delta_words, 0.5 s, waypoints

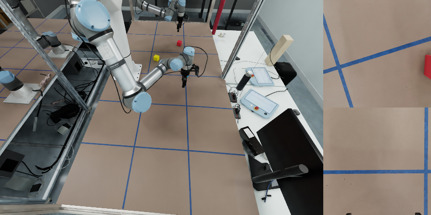R 184 855 845, -1 100 0, -8 0 -100, 87. L 222 874 1811, 0 100 9, -36 9 -93, 88. Camera 1006, 0 82 57, 100 0 0

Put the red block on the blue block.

R right 0 open 1 L left 12 down 48 near 107 tipnear 5 cw 3
